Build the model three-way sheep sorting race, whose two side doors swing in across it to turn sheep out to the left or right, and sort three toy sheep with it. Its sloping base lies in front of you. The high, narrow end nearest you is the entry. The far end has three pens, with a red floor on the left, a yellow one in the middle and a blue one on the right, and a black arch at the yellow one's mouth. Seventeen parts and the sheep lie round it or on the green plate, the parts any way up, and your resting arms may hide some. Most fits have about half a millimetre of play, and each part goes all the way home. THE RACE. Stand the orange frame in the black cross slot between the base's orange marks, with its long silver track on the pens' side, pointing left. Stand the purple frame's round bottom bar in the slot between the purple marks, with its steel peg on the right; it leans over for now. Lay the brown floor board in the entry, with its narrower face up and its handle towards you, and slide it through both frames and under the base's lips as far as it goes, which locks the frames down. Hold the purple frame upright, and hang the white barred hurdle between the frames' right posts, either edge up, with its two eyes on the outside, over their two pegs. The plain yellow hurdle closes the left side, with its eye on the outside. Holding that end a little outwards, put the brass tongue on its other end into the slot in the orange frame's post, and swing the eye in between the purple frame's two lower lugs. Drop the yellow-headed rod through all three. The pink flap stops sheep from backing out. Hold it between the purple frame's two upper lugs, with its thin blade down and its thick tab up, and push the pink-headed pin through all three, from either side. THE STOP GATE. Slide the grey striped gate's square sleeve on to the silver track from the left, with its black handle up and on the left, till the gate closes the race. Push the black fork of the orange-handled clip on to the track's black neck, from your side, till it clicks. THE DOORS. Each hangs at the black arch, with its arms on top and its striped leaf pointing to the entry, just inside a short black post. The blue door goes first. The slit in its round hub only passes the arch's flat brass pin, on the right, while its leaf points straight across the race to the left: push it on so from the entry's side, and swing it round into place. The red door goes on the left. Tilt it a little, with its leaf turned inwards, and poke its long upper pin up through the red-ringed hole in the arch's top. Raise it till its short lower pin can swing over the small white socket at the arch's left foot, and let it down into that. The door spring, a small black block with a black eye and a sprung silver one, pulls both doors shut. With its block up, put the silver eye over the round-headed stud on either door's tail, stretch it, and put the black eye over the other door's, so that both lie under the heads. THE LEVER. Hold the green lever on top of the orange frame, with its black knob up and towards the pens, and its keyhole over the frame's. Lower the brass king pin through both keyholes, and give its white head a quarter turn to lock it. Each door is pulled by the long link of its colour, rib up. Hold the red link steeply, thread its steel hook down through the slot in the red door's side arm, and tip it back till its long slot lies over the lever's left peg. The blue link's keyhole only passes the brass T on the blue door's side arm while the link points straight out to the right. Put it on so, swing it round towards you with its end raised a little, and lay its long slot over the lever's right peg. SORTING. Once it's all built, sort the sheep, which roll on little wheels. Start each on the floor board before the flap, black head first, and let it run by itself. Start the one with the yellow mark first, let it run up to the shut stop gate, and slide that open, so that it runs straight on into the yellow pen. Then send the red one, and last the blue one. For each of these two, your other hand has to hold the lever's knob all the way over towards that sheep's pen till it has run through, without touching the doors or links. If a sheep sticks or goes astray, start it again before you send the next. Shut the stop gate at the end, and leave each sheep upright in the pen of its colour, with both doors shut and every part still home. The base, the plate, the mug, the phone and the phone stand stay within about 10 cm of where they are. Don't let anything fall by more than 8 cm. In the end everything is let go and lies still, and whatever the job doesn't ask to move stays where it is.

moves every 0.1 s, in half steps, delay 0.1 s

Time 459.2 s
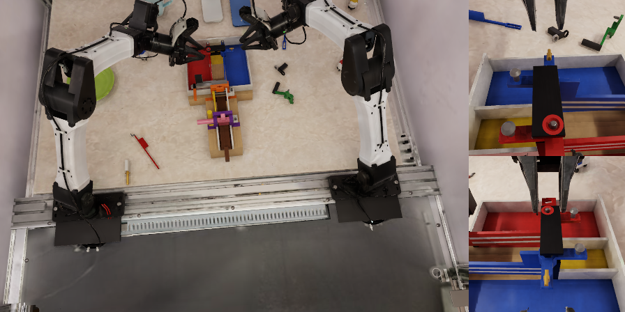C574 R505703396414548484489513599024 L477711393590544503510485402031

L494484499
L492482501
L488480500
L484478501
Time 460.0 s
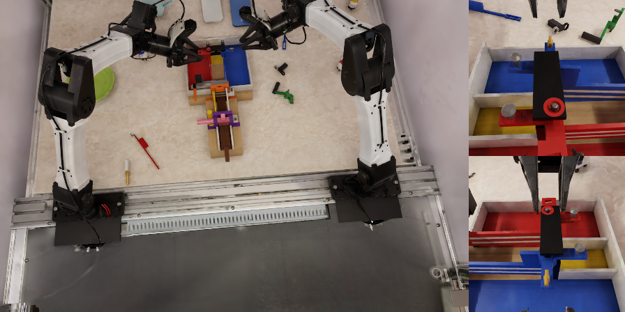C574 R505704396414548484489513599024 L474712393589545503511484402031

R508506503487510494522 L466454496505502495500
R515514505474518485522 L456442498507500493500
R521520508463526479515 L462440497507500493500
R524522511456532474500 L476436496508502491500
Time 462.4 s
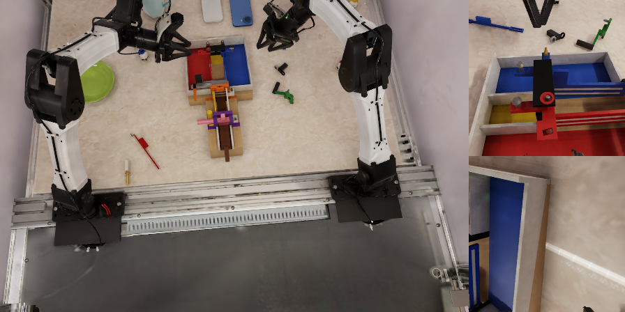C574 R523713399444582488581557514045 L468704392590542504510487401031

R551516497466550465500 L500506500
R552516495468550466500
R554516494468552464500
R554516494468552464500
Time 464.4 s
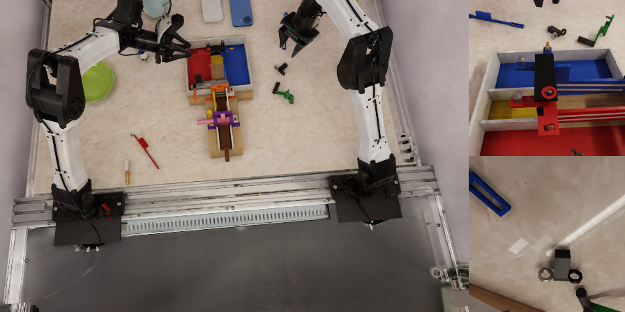C574 R541714397475595483572506430045 L468706392590543504511486402031

R521508494494504489500
R521508494494504489500
R520508493494504491500
R515506497497502493500
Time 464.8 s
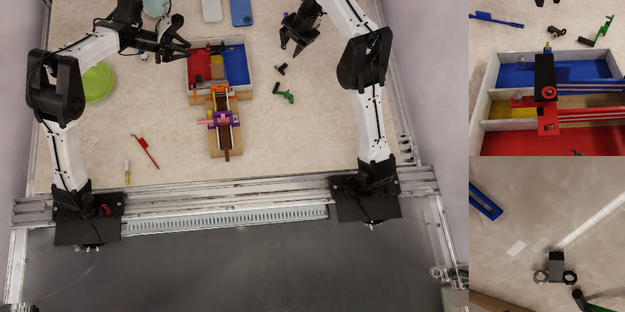C574 R543714396478596482571503430045 L468706392590543504511486402031

R508502499
hold
hold
hold
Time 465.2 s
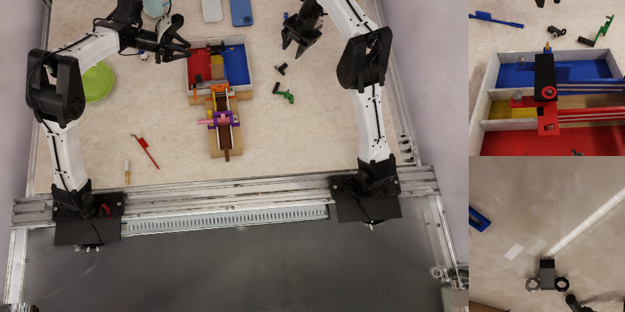C574 R544715396480596481570501429045 L468706392590543504511486402031

hold
hold
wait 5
R498496502
R496494501
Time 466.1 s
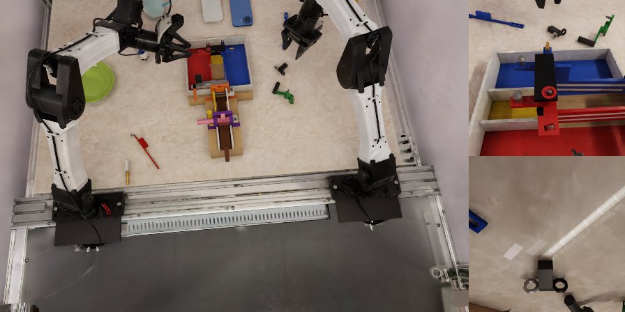C574 R545715396480596480570500429045 L468706392590543504511486402031

R498494502
R489512502
R481530503505500505500
R478540500505500505500
R479536502508502503500
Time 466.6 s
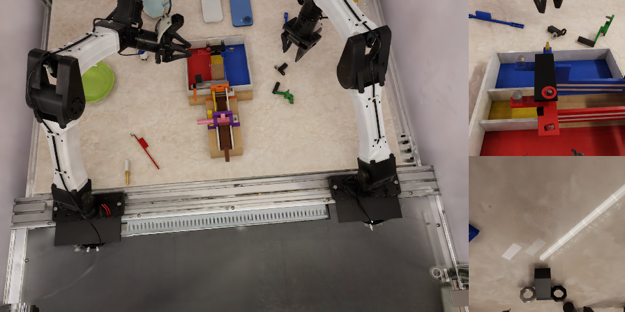C574 R545719395481596478570498429045 L468706392590543504511486402031

R475512512511502506500
R475502512511500506500
R478500508509500506500
R483498505508500503500
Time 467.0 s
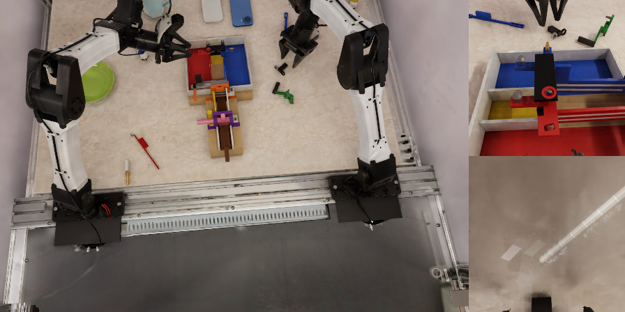C574 R544725394481596480570499429045 L468706392590543504511486402031

R484502501506500503500
R482500501506500503500
R484500499
R484500497
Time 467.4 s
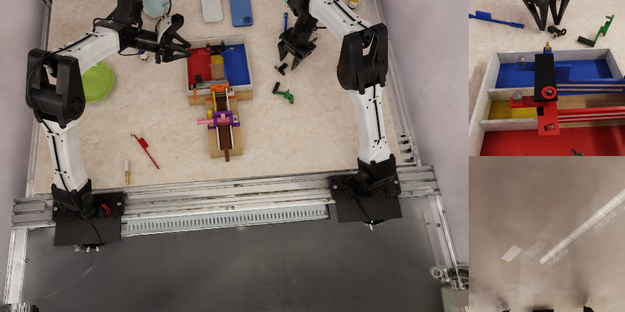C574 R543728394481596479570499429045 L468706392590543504511486402031

R484498497504500503500
R486498497
R486498497
R488498498
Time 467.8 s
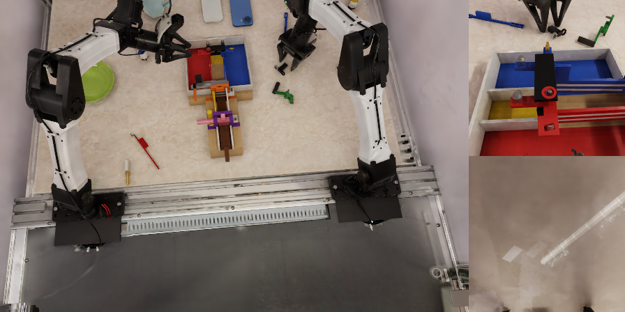C574 R543728394480596481570500429045 L468706392590543504511486402031

R488498498
R488498498
R488498498
R488498498
R492498499
R496498499
hold
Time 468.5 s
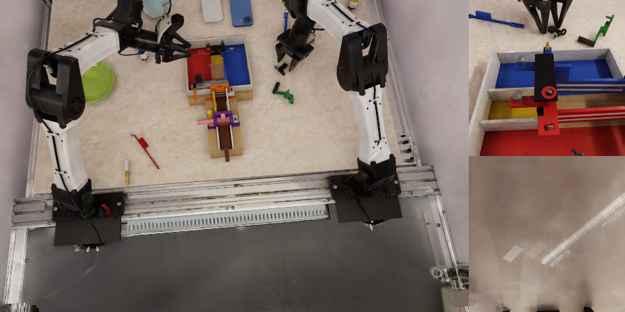C574 R541728393480596481570500429045 L468706392590543504511486402031

hold
R500498500500502502460
R500498500500502500460
R502498502500500500475
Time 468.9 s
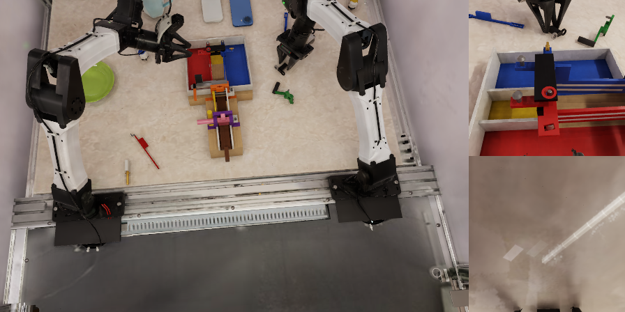C574 R541728393480596481570501429022 L468706392590543504511486402031

R502498502500500500494
R502498502500500500494
R502498502500500500494
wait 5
R504474501500498498490 L494496501484496499500
R510450500501496494490 L489492504467490500500
R501434506512486492490 L484486507451486499500
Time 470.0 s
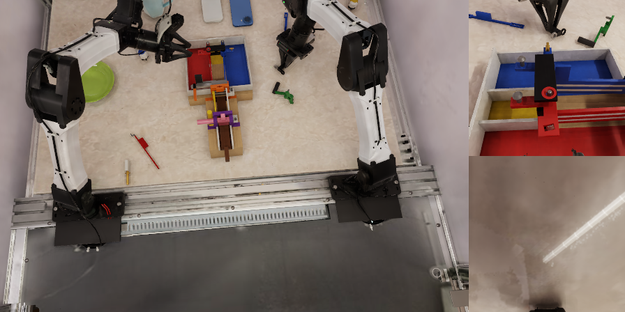C574 R541727394479596481570501429013 L468706392590543504512485402031

R492430511521478488490 L481478515443482500500
R482442511527468485490 L477484516435478498500
R472444511534460482490 L476498510427478497500
R465448514538458481490 L477514504421478498500
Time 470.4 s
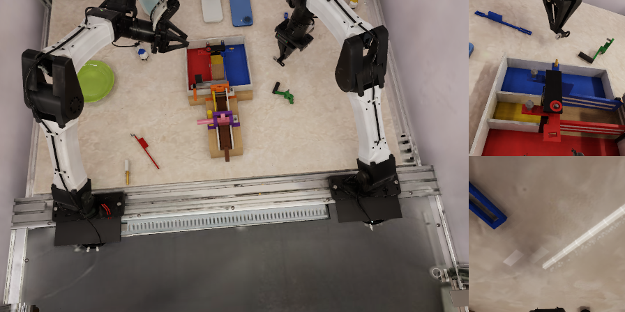C574 R538719396483598488575505434013 L466697395590544505520469407031

R468452519542458479490 L479520504419480497500
R467450526544460480490 L480516507427480497500
R465450534548460480490 L480510511434482496500
R461448537550460481490 L485514505450486495500
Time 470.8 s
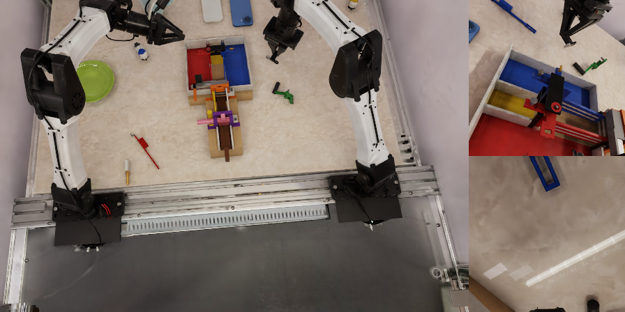C574 R532713396492600500587507451013 L463695398590544502529445422031

R456446541552460483490 L489520502462492495500
R452440542556462484490 L495530495472498497500
R449436544556462484490 L497532495478500496500
R449436544558464482490 L498530498482500497500
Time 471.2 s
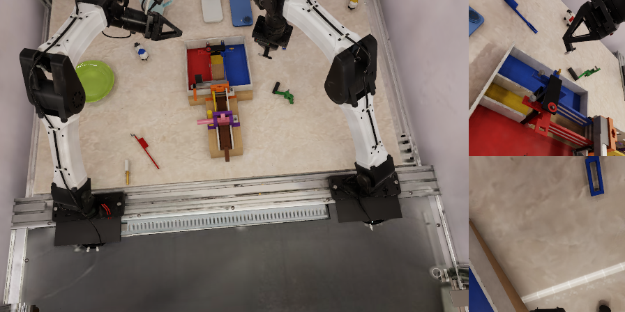C574 R523707398497598520596509472013 L462693398590544501533436431031

R448442541556466482490 L498530500485500495500
R445446543557468480490 L498528500486500497500
R443448542559470480490 L498518502492500499500
R439448544559472480490 L498504502
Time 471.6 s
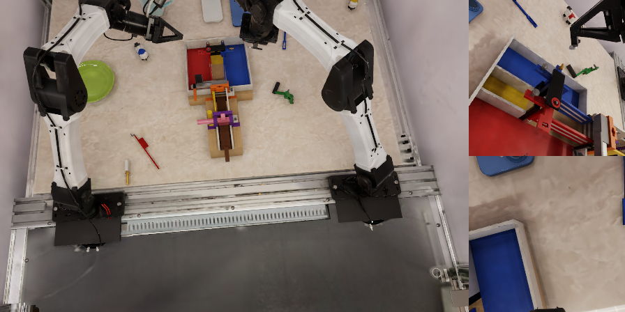C574 R515701400497593537599508488013 L462697398590543499532431435031

R437446543561472481490 L500492502
R433442545562474481490 L500490500
R431442544564476481490 L500492500
R429444544564480481490 L500494500
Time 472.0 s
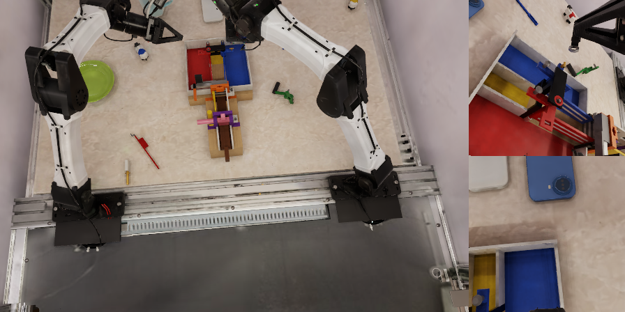C574 R505697402497583556600501505013 L461698398590543498532430436031

R427446542566484482490 L500494500
R428454538566488482490 L500494500
R429468532565490479490 L500494500
R431484522561494479490 L500494500
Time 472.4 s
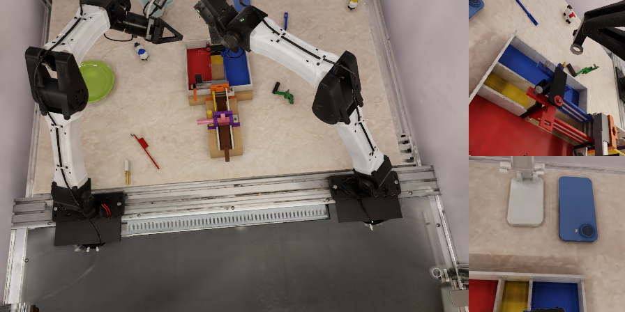C574 R493690405493566575598492516013 L461698398590543498532430436031

R432492514557496480490 L500494500
R440504507552502481490 L500496500
R447514502548504482490 L500494500
R468516506535508486490 L500494500
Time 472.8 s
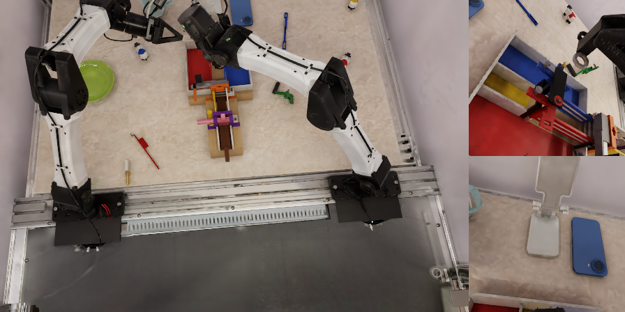C574 R481686404492546588596480519013 L461698398590543498532430436031

R481524503528508489490 L500496500
R489528502524508492490 L500496500
R494534499520508491490 L500496500
R496538497516508493490 L500496500
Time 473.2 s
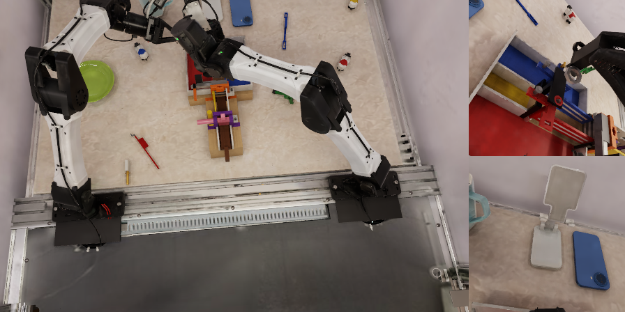C574 R479687404493539592595476517013 L461698398590543498532430436031

R498534498513508496490 L500496500
R504540501509508496490
R508546501507508495490
R510546502505506495490
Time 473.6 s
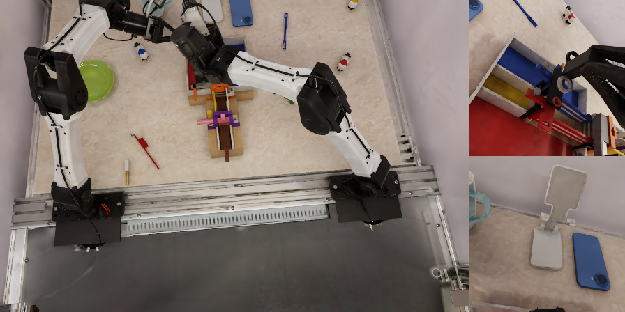C574 R478689403494536593595474516013 L462697398591542498531431435031

R510544502505506495490 L500504500
R510536502505506495490 L500506500
R508526503507506497490 L500504500
R505520505509506498490 L500504500
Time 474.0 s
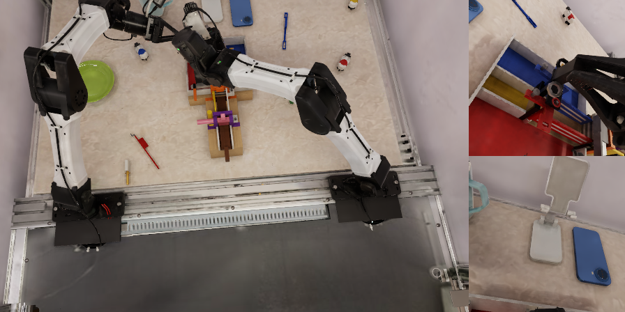C574 R479692402494537593595473516013 L462696398591542499531431435031

R506520503507506497490 L500504500
R506518503507506497490 L500504500
R508520503507506497490 L500504500
R506518503507506497490 L500504500
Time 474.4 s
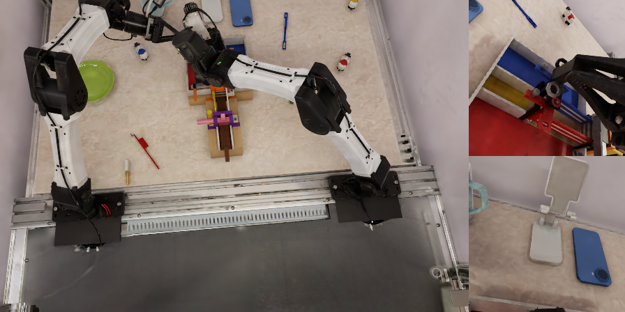C574 R479692402495536593595473516013 L462696398591542499531431435031

R504516503505504497490 L500504500
R500510502
R498506500
R498504500
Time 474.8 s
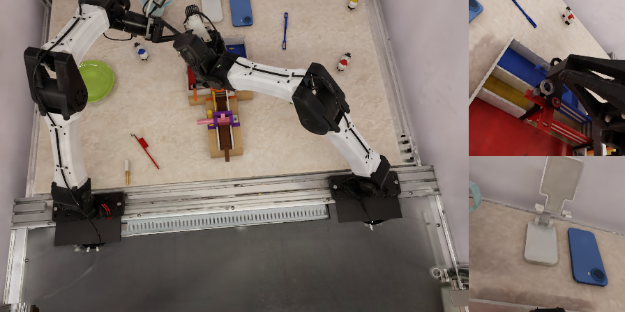C574 R480694403498533594595471513013 L462696398591542499531431435031

R498502498
R498504498
R498504498
R498504498
R498504498
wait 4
R500504500
R500506500
R500506500
R500508500
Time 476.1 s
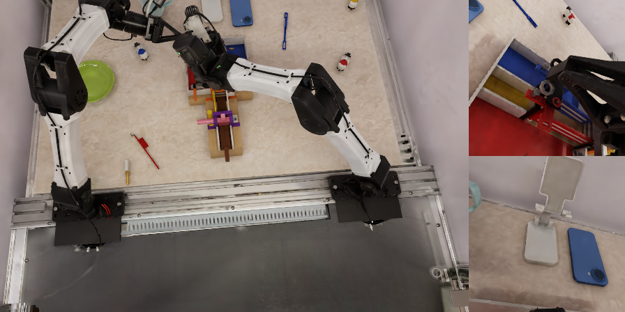C574 R480694403498533594595471513013 L461697398590543499531431435031

R500506500
R500504500
R500502500
R500500502
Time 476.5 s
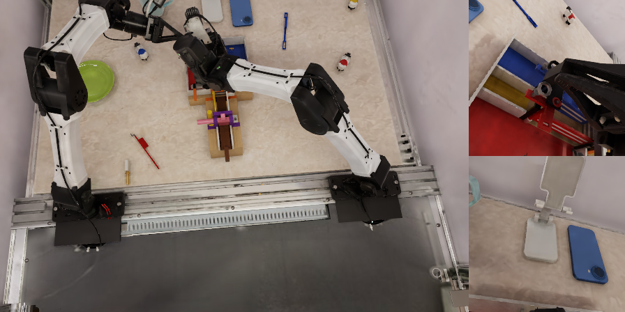C574 R480696403498534594595470513013 L461697398590543499531431435031

R500502502
R500502502
R500504502
R499504504
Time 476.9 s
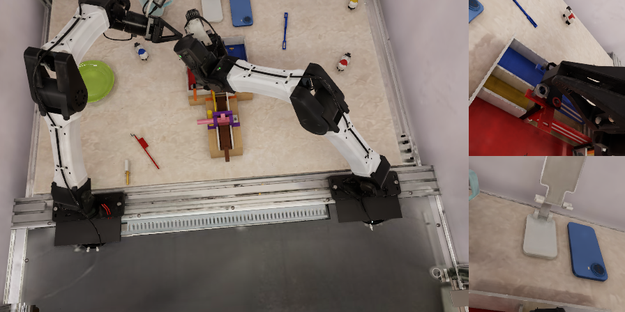C574 R481698402498535594594469513013 L461697398590543499531431435031

R497496504503498507490
R497494504503498505490
R499492504
R499492504
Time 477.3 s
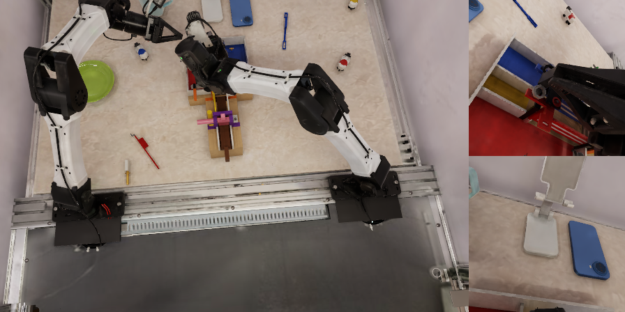C574 R481699402498534594594470513013 L461697398590543499531431435031

R499492504
R499492504
R499492504
R499492504
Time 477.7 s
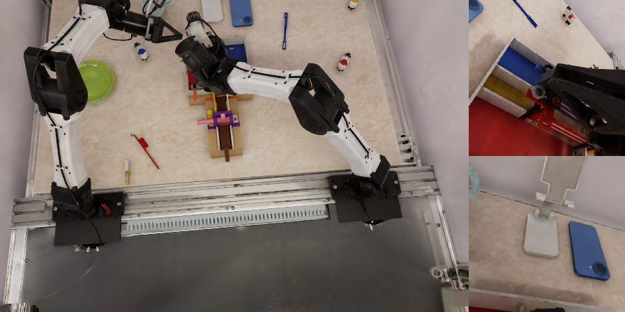C574 R480699402498534594594470513013 L461697398590543499531431435031

R499492504
R500492502
R500492500
R500492500
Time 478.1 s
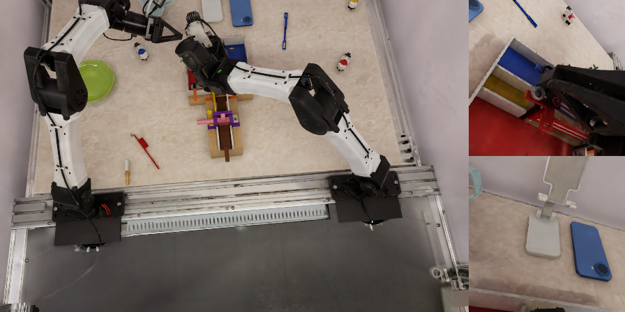C574 R480699402497534594594470514013 L461697398590543499531431435031

R500492500
R500492500
R500492500
R500492500
R500492500
R500488502
R499486506
R499486506
R497484504
R497488504
R498488502
R498490502
R498488502
R498488502
R498490502
R498490502
R498490502
R498488502
R498490502
R498490502
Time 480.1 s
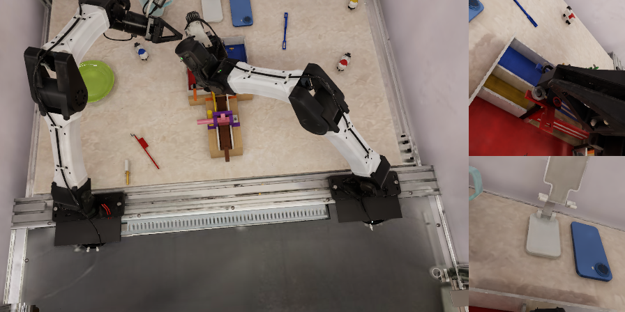C574 R480699402497534594594470514013 L461697398590543498532431435031

R498492502
R500496500
hold
hold
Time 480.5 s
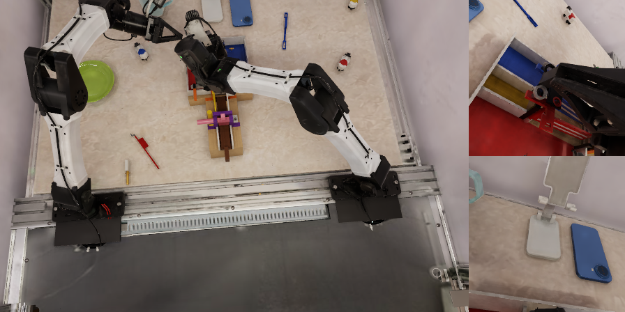C574 R480698403497534594594470514013 L461697398590543498532431435031

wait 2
R502502500
hold
R502504500
R502504500
R502506500
R502506500
R504508499
R504512499
R506514499
R506516499
R506516499
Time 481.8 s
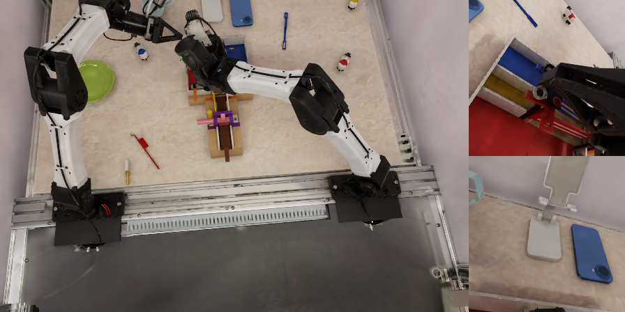C574 R480698402496533594595471514013 L461697398590543498532431435031

R508516499
R508518499
R508518499
R508512499
